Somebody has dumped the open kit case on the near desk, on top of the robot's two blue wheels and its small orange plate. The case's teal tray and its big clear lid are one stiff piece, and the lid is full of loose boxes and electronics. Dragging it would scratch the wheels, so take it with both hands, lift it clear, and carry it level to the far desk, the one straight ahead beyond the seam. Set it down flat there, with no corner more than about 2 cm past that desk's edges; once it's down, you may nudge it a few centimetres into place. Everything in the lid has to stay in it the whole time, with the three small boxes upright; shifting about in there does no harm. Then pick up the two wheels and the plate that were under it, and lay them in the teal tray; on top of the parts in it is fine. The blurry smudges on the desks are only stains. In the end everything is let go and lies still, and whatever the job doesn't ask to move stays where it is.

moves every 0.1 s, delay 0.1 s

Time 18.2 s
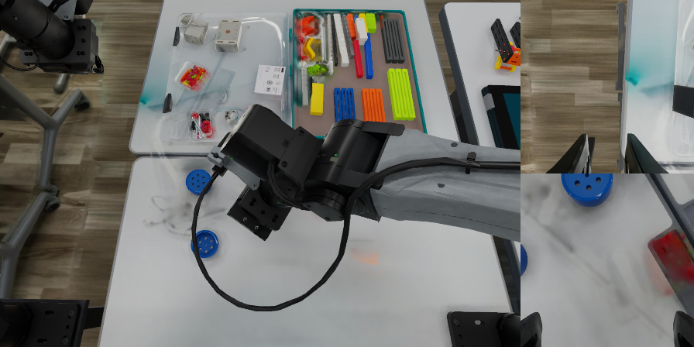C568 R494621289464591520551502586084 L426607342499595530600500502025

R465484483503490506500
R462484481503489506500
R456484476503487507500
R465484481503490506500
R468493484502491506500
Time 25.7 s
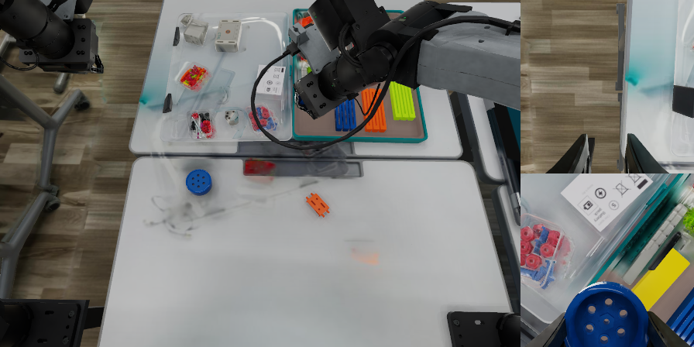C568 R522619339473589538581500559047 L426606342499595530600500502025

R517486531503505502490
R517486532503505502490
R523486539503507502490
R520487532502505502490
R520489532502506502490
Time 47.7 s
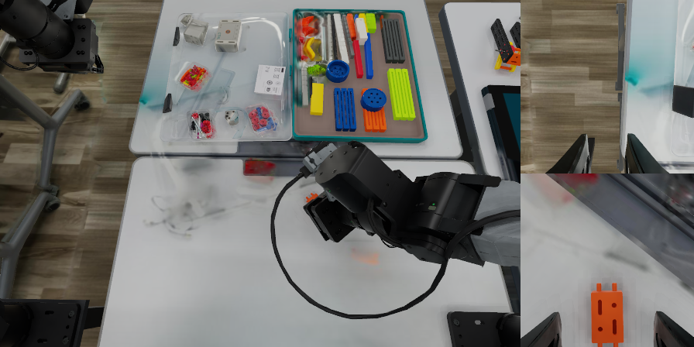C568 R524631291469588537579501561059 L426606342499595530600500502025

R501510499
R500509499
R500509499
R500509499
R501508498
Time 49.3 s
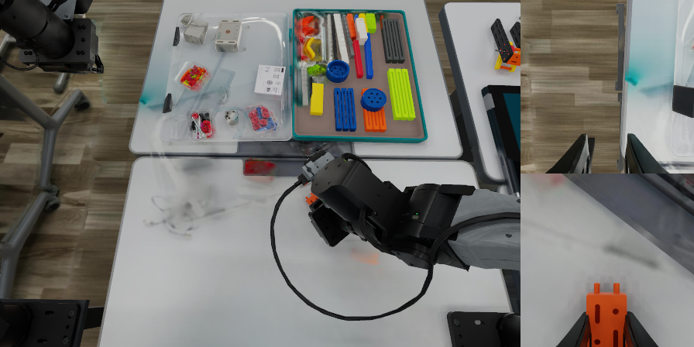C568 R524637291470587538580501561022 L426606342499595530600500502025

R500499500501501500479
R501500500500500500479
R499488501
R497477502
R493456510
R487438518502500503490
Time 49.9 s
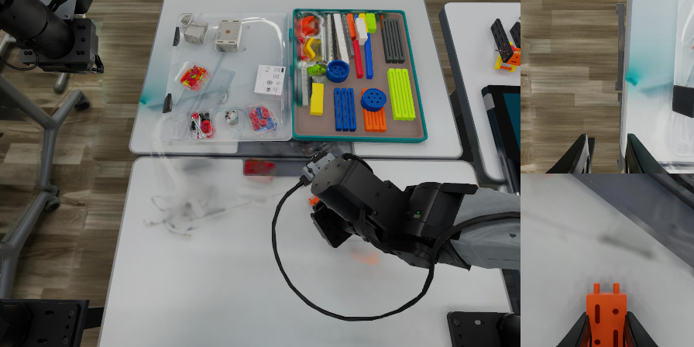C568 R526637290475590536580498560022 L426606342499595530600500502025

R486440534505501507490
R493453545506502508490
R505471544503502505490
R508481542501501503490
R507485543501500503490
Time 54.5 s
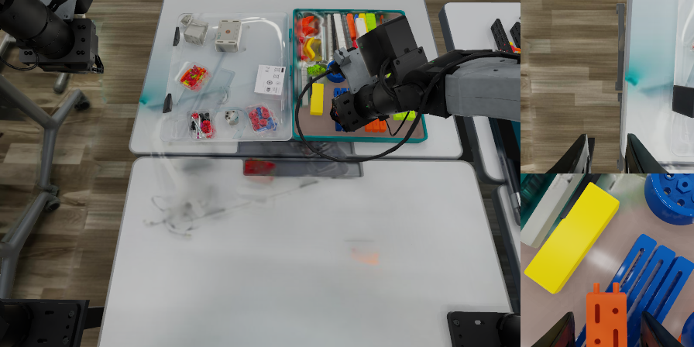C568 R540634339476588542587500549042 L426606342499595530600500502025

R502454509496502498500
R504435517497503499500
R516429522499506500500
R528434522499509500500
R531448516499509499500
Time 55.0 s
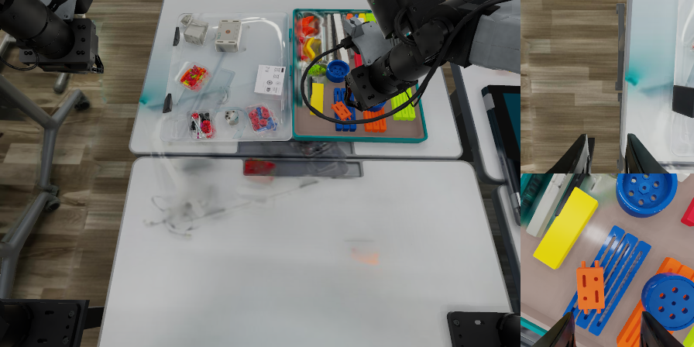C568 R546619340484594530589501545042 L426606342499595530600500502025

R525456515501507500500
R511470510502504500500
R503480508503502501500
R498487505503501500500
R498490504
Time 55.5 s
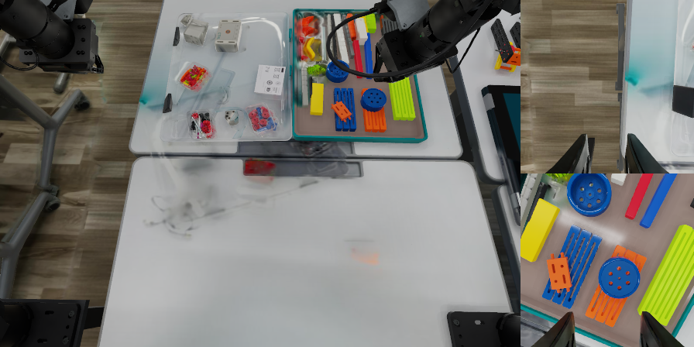C568 R554609343488595528592501538042 L426606342499595530600500502025

R499490504
R498490504
R498490504
R498490504
R498490504
R498490504
R498490504
R498490504
R498491503
R499494502
R500497501
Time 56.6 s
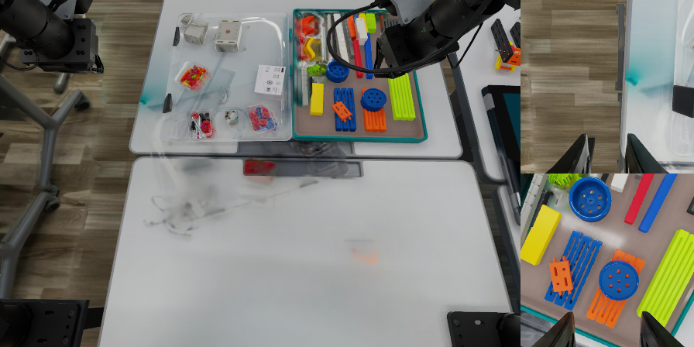C568 R554607344487595530592501538042 L426606342499595530600500502025

hold
hold
hold
hold
hold
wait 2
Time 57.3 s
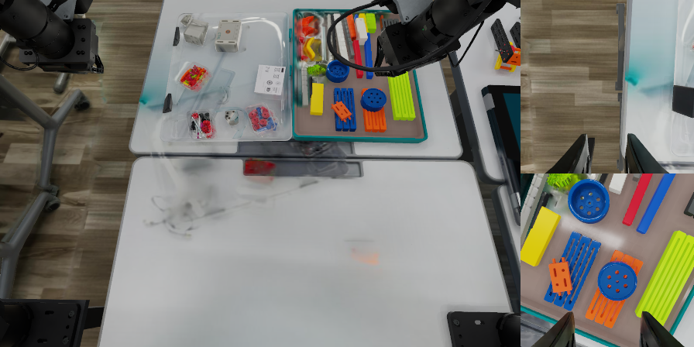C568 R554607344488594530593500538042 L426606342499595530600500502025

hold
hold
hold
hold
hold
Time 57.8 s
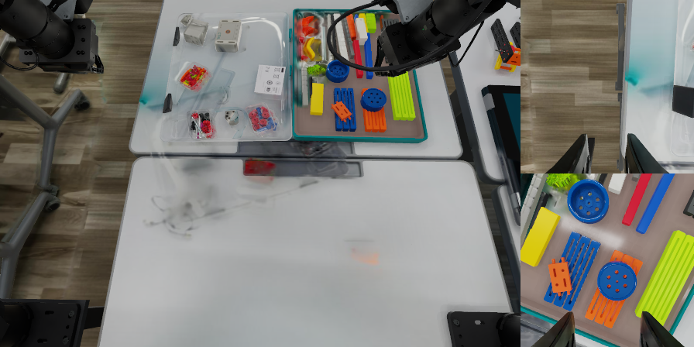C568 R554607344488594530593500537042 L426606342499595530600500502025

hold
hold
hold
hold
hold
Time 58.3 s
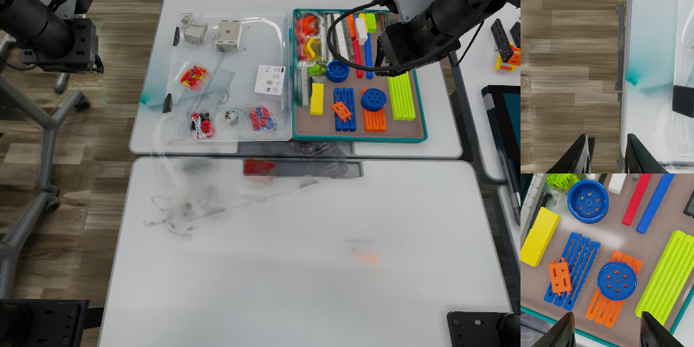C568 R554607344488594530593500537042 L426606342499595530600500502025

done
